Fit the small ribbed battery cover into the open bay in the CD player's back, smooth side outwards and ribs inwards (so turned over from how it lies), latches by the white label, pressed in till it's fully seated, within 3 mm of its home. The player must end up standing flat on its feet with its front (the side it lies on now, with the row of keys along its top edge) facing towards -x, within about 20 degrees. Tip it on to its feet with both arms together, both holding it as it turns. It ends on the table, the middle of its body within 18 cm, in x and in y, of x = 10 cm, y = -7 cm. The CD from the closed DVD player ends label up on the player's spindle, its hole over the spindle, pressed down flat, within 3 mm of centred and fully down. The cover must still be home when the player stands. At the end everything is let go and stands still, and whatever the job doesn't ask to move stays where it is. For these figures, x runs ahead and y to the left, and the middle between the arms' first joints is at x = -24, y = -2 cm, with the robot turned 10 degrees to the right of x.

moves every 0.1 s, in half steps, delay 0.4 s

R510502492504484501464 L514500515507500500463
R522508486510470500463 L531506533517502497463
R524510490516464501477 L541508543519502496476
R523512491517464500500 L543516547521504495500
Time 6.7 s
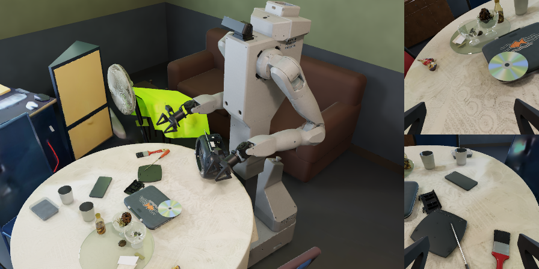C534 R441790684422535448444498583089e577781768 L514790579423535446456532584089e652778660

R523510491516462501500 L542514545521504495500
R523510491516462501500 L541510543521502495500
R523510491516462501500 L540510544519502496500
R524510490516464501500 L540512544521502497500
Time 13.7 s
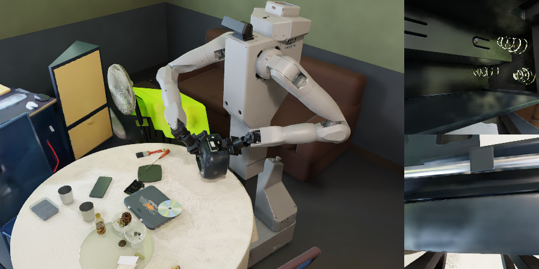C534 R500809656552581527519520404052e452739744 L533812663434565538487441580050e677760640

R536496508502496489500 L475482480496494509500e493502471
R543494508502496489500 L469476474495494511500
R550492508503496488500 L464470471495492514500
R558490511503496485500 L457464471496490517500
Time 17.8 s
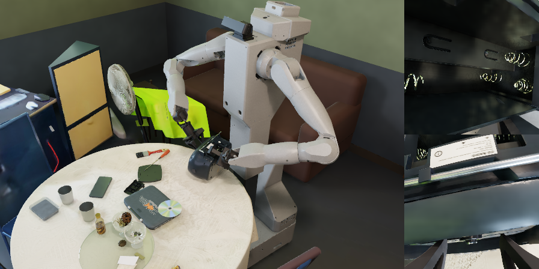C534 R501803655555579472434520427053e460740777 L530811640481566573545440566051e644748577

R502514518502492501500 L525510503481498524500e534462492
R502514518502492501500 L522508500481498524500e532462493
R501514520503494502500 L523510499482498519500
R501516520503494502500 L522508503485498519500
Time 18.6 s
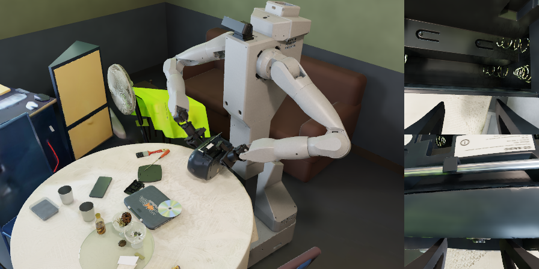C534 R504805659557579477441519422053e459739777 L531811638454570555557475579051e654739576

R498510511 L515506506
R495506507 L508504503
R497506505 L503502502
R497506505
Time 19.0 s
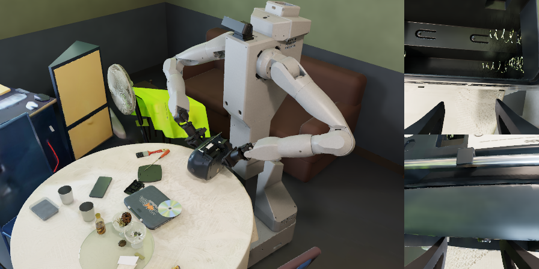C534 R504806660557580479444519420053e459739777 L533811638445568548558489581051e658736576

R497506505
R498504503
R498504503
hold
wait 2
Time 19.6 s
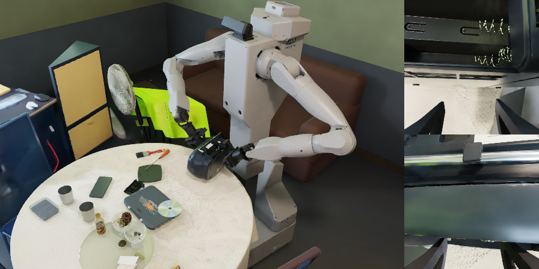C534 R504807661557580480444519419053e459739777 L534812639445568548558490581051e659735576

hold
R502498501507508507500 L492508509504506508500
R505496503513516516500 L481518516510512514500
R507492500508510510500 L480516515506508509500
R512490496 L477504513
R508494496 L480490515
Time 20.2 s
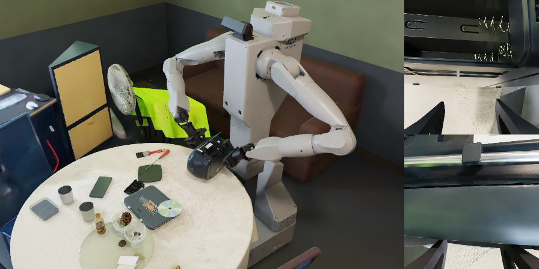C534 R503807662555581481443520421053e459739777 L534812639445567549559491580051e659735576

R508494496 L483494510
R512494493 L486494510
R515494493 L486492510503500502500
R517494492498496496500 L486490510
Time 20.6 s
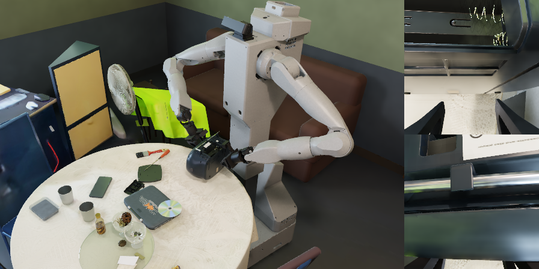C534 R503808663548586482436520426053e459739777 L532815641444563554563491577051e657739578

R518494495 L489488509502500504500
R519494496498496496500 L488484511504500505500
R525492495497496493500 L484482513504500508500
R531490494496494492500 L480474518506500509500
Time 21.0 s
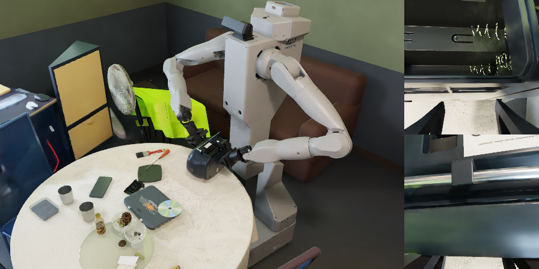C534 R504807662549585481436520425053e459739777 L531814642444563554563491577051e657741578

R538486494497494491500 L477468523509500511500
R544482492495492489500 L472460527510500514500
R551478489495492487500 L467452531511500515500
R557472488493490485500 L464444536514502519500
R562464487492490483500 L460434538515502520500
R562456484492494483500 L456426536515506520500
R561448481490498483500e497500493 L453418533515512520500
R559450477488506482500e502502501 L446420526515518520500
R549452471487510484500 L439422519514524522500
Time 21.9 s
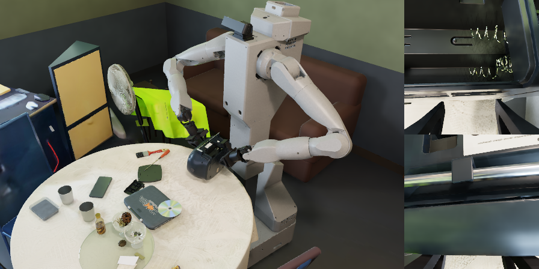C534 R504807662549585481437520425053e459739777 L531814643444563554564491577051e656741578

R548458470487516484500 L434426515513530523500
R545460466486522485500 L430430517514536522500
R541460465486524485500 L430434520515538520500
R539462461483524486500 L430436525516540519500
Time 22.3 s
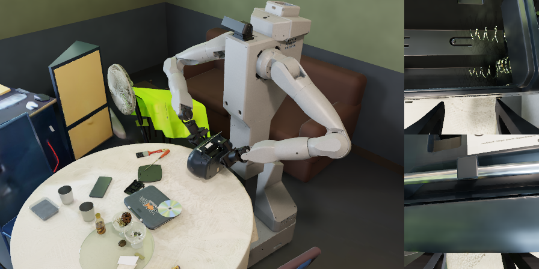C534 R505806662549585478432521430053e460739779 L531813641451565558569488571051e654741577

R535460456482526488500 L432438529518540520500
R532458454481528489500 L433440531516540519500e420550503
R528458452481528489500e523524506 L433440534518540517500
R523458448480530491500e521522502 L436446541519540515500
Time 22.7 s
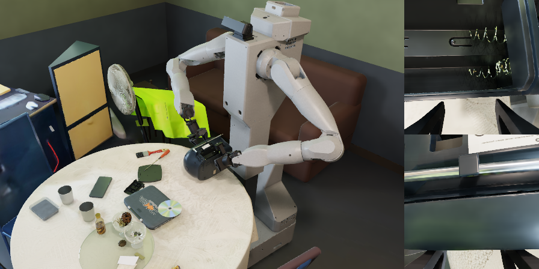C534 R505805659544583467419521446053e464742783 L525813634465566566583488555051e645743573

R514454444480530494500 L433446541520540514500
R507452440477532494500 L433446541518540512500
R504456437477534494500 L435450542518540512500
R501458438478536497500e525534488 L438454545518540512500
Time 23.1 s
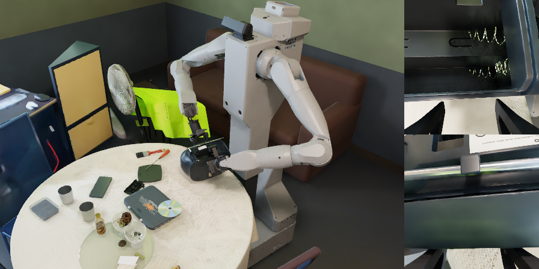C534 R505805657535582455408521466053e471747787 L519812627482567572593488534051e632749572

R499458438479536498500e519530484 L440458549518540510500
R488458436480536501500 L437460549516538509500
R481458436479538503500 L435462550516538509500
R478460436479540503500 L437464549516538509500
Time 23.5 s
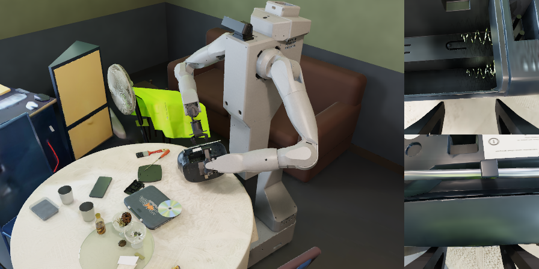C534 R503804653524581446403521489053e477752789 L510811621499567574599489511051e617752571

R476460440481540504500e516532470 L439466553517538507500e391492503
R470460441482540505500e509528465 L441468554517536504500e391480500
R460458441481536506500 L442468553517532504500e398478500
R456460443481534506500 L443470555514530505500e403482507
